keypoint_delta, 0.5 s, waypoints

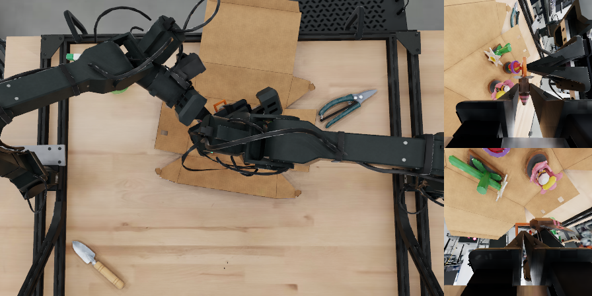R -13 677 146, -37 78 50, -87 -10 -48, 0. L -48 684 134, 71 57 -42, 36 -80 -49, 18. Camera 847, -2 100 9, 100 2 0

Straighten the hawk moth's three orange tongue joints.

R505510511500499500500499500 L500500499494513509507485492
